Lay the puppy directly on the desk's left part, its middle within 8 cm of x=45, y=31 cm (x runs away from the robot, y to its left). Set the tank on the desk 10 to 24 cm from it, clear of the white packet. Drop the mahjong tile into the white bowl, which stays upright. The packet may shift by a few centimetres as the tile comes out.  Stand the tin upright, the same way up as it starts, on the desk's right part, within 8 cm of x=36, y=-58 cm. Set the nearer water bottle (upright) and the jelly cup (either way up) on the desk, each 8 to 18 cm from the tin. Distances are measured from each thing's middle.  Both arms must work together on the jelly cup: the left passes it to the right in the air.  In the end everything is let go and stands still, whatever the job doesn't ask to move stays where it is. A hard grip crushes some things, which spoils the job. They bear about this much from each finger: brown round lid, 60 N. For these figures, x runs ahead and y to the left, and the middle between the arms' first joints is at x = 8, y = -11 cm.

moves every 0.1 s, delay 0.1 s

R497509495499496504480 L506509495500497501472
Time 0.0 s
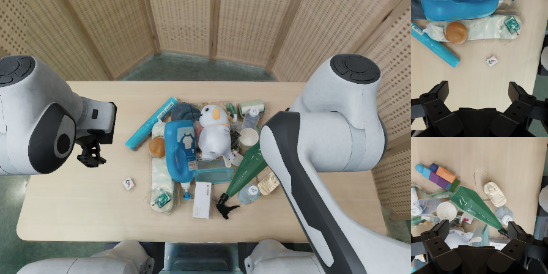C569 R553651303500600498500498400085e555564186 L428649304500600500501500400085e430565186

R495518489498493509480 L513517490499494502472
R490534479496486516482 L524533481498489505474
R485548471495482523500 L534546474498485506489
R480557466494478527500 L542557468499482507500
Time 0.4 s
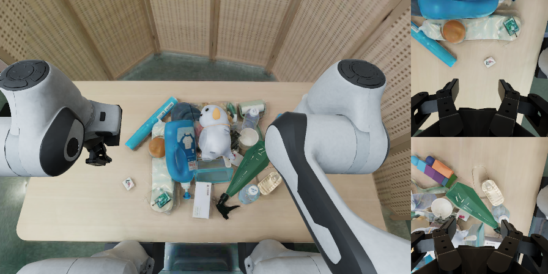C569 R553657299490599494511495401065e557564187 L432655301496600497509497400057e431565186

R477561464494477529500 L545562464499480507500
R475561464493476530500 L544563462499479508500
R476561466493476529500 L543562463499479508500
R479555471493479525500 L542562464499479508500
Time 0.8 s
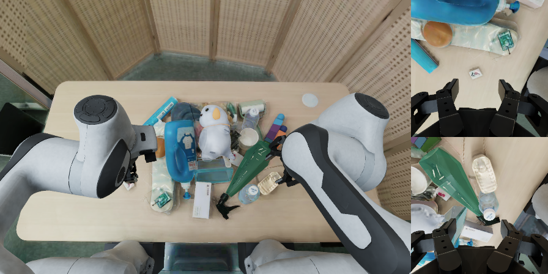C569 R548673288465592483536497407065e564563191 L446672291487599494528497404057e434565186

R482549477494482521500 L542563466498478507500
R487533487495489513500 L539568468497478507500
R492520494496494507500 L535572469496478507500
R494509499498497504500 L524569474495480506500
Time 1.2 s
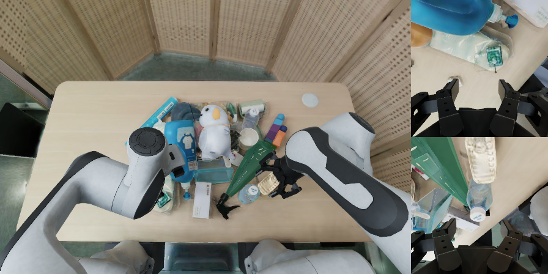C569 R545685281453584473549499413065e568560201 L457689282480598492547502412057e437562194

R494502503499498503500 L516566478494482504500
R495500504 L508546486495487501500
R495500504 L503529493496492500500
R496501502 L500514498497495500500
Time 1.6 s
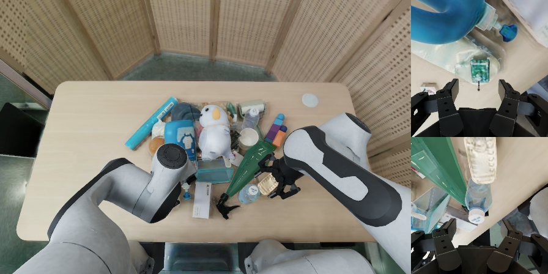C569 R544685282452583472550500414065e568559204 L461704276478596484559500419057e442558209

R498502501 L500505502
R499502500 L500502503
L500502503
L499502501
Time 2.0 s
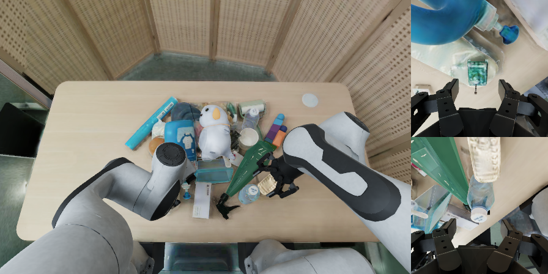C569 R543686282452583471551500414065e568559206 L461705276479596483561499421057e442558213

L499503501
L500503500
L501502500
hold
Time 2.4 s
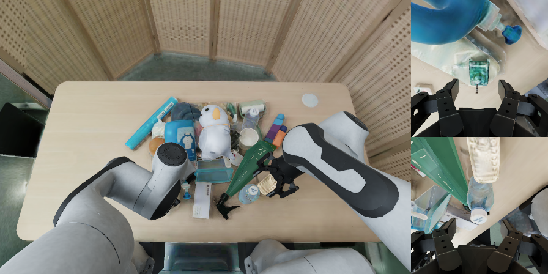C569 R544686282452583471551500414065e568559207 L461705276478596483561500421057e442557214

hold
hold
hold
hold
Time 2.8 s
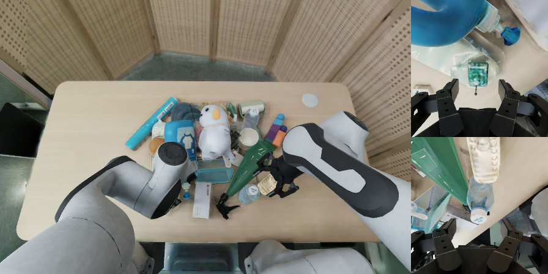C569 R543686282452583471551499414065e568559207 L461705276478596483561499421057e443557216

hold
R495507497 L496509499
R491514495 L494518497
R488520492 L493525495
R487526491 L492529491499499500500
R488529490 L493529489
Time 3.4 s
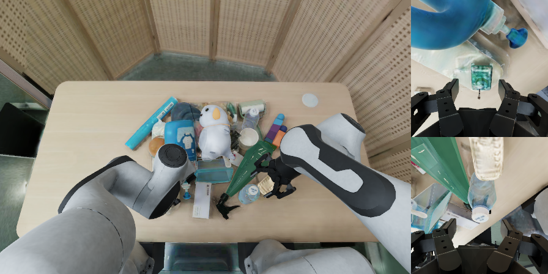C569 R540688281450582471551501414065e568558208 L460710277477596485561502421057e443557221

R490529491 L493528489
R495523493 L495520490
R499516496 L496512492
R501511498 L497506494
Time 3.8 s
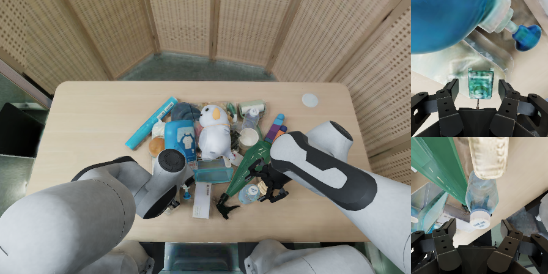C569 R537693279451582470551500414065e568558211 L459716275479596483561500421057e442558231

R501508499 L496501496
R501507500 L496500498
R501507500 L496500498
R500507498501501499460 L496498498501500501460
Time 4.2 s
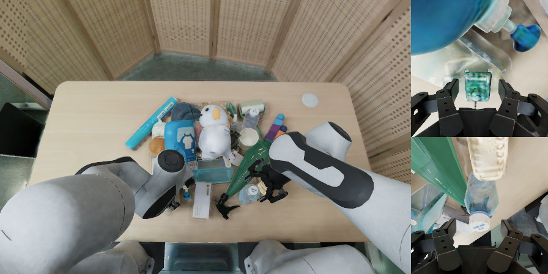C569 R538694279451582471551500414065e568558212 L459717275479596482561499421057e442558233

R499507497500500499460 L496497498501500500460
R499505497500500499460 L496497499501500500460
R499503499500500499460 L496497499501500500460
R500501500500500500465 L497497499501500500465
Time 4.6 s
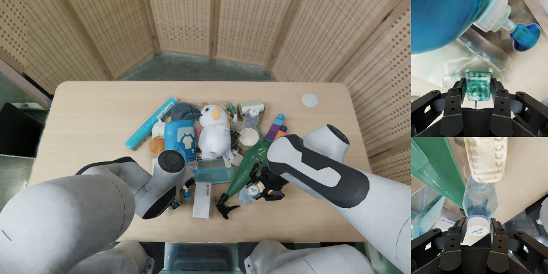C569 R537696278452583471551500414030e568558213 L459717275479596482561499421035e442558233

R500500501500500500470 L497497499501500500465
R500500500500500500470 L497497499501500500465
R500500500500500500470 L497497499
L497497500
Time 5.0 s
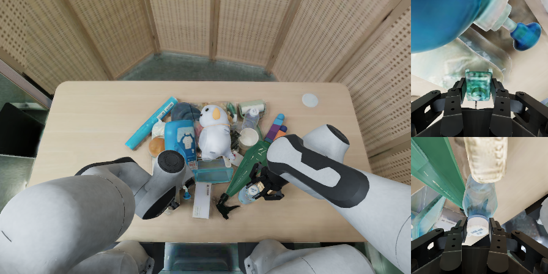C569 R537696278451583471551500414030e568558213 L458717274479596483562500421035e442558233

L498497500
L500498500
hold
hold
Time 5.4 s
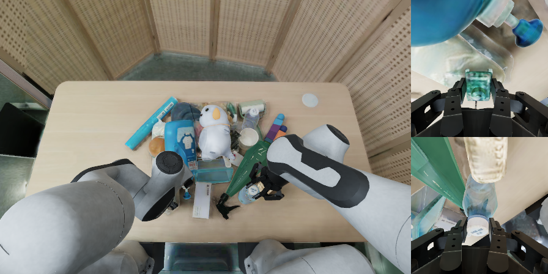C569 R537696278451583471550500414030e568558213 L458716274478596484562501421035e442557230

hold
hold
hold
R500486500 L500492500
R500471500 L499482501
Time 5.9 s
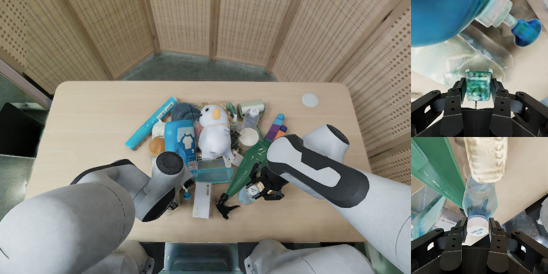C569 R537696278451583471551500414030e568558212 L458716274479596483562500421035e443557228

R500452500 L495475505500502501490
R502435501 L490470511501504502490
R510426500502502498490 L482473520502506503490
R517424498503502497490 L476477526501508502490
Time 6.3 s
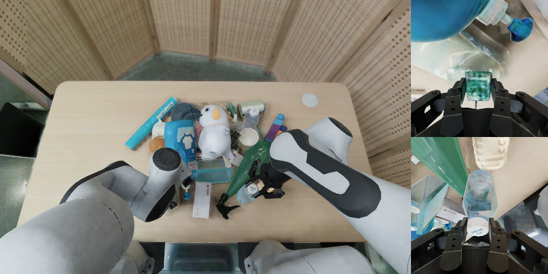C569 R535684279450581469552500415030e568560203 L457710276479596484559499419035e443557221

R540441491502503497490 L470486532500510501490
R560460485502503496490 L464492536499512502490
R579481480500503496490 L460498541498514502490
R589494478499503497490 L460503545498515502490
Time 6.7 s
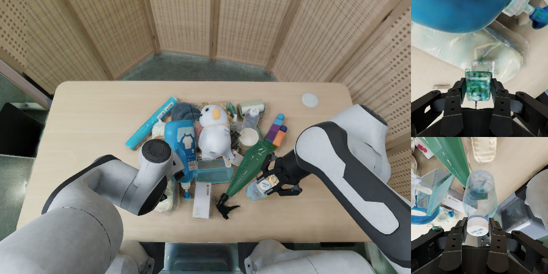C569 R547670278451582472552502414030e568564189 L448706285477597488549501413035e442557218

R594501476 L462508547498515501490
R596503476 L465513547497515500490
R597504476497500498490 L469518545496515498490
R598505476496499498490 L472522543496515498490
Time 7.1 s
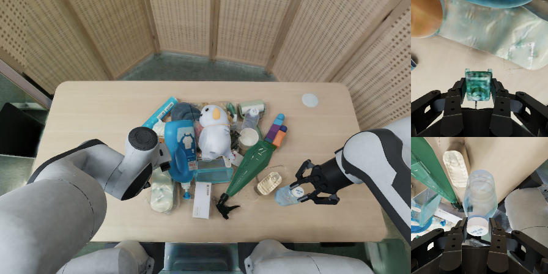C569 R572671272450583476550505413030e567564188 L436706297472596493534503406035e439557227

R598509476495499497490 L475527540497515498490
R599513475494499497490 L477530537497514498490
R593526474494499497490 L484530529498511498490
R588538475494499497490 L489529523498507498490
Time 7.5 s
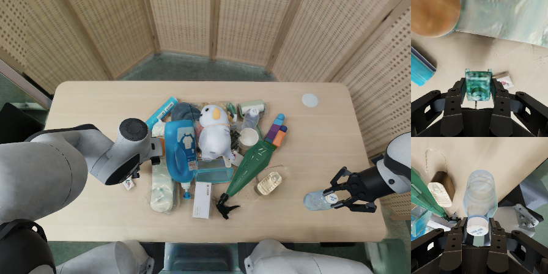C569 R597675268449583478549507413030e569561200 L428711306471596496518501402035e432558241

R570546478493499497490 L494527517499504498490
R553548482492498497490 L496524514
R533538488492498498490 L497520512
R521528492493498498490 L496517511501500500490
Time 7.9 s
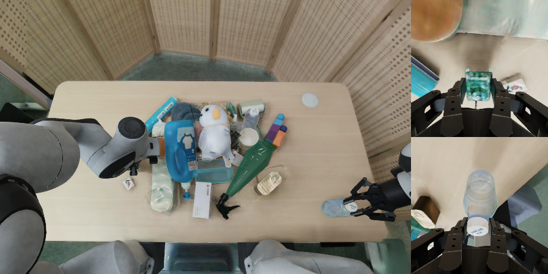C569 R613689263451584476550505413030e572558221 L427716308473596495514499401035e427561249

R513517494494499499490 L497515510
R509509496496500500490 L497514509
R507504496 L497513509
R506502497 L498513509
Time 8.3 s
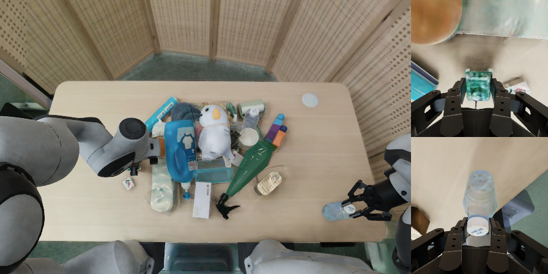C569 R615695263452583471552500414030e572559235 L427718308473596495513499401035e425562252

R505499497 L498512509
R504499497 L498511508
R504499496 L498510508
R504499496 L498509508
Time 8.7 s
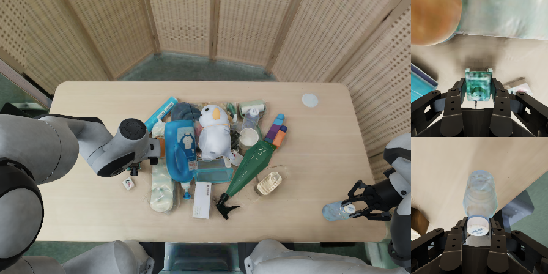C569 R616696263452583471552500414030e571559237 L427719308473596495513499401035e424562253

R504499496 L498508509
R504499496 L498508509
R504499496 L499508508
R503499496 L500507505
